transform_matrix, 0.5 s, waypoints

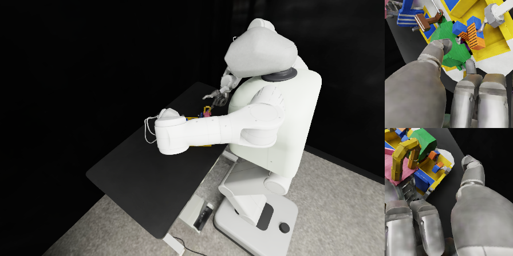R 387 -172 165, 41 89 -18, 36 2 93, 92, tips -62 -46 199, -62 -158 197, -24 -79 96, -4 -83 91, 16 -88 80. L 452 94 124, -33 -48 -81, 79 33 -52, 37, tips -46 71 198, -45 117 198, -25 76 100, -5 79 94, 14 83 85. Camera -22 656 935, 36 -57 -74, -84 -54 0
right matrix: -0.837 0.357 0.415 0.387 0.451 0.021 0.892 -0.172 0.310 0.934 -0.179 0.165; gripper: 0.092; thumb: -0.062 -0.046 0.199; index: -0.062 -0.158 0.197; middle: -0.024 -0.079 0.096; ring: -0.004 -0.083 0.091; little: 0.016 -0.088 0.080
left matrix: -0.519 0.787 -0.333 0.452 0.810 0.329 -0.485 0.094 -0.272 -0.522 -0.809 0.124; gripper: 0.037; thumb: -0.046 0.071 0.198; index: -0.045 0.117 0.198; middle: -0.025 0.076 0.100; ring: -0.005 0.079 0.094; little: 0.014 0.083 0.085

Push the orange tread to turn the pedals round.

right matrix: -0.837 0.357 0.414 0.387 0.451 0.021 0.892 -0.172 0.310 0.934 -0.179 0.165; gripper: 0.095; index: -0.062 -0.157 0.197
left matrix: -0.563 0.759 -0.327 0.455 0.788 0.374 -0.489 0.103 -0.249 -0.533 -0.809 0.116; gripper: 0.040; thumb: -0.046 0.072 0.198; index: -0.045 0.116 0.198
